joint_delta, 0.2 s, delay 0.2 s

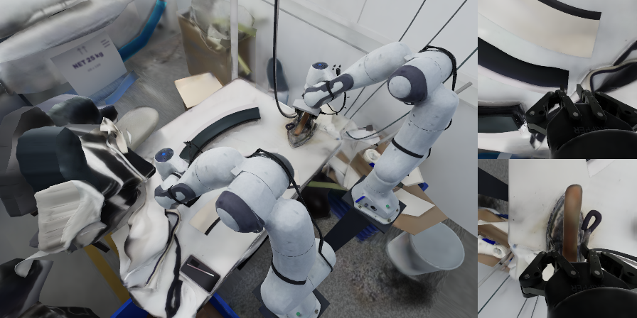R joints -6 7 -4 -138 0 144 61, 487 -390 102, -2 0 -100, 95 32 -2, 59. L joints -3 22 11 -122 -6 143 -9, 569 380 70, -1 0 -100, -32 95 0, 35. Camera 17 525 1139, 42 -38 -83, -67 -74 0

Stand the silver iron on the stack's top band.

R498500502488510524492459 L500500500500500500500499
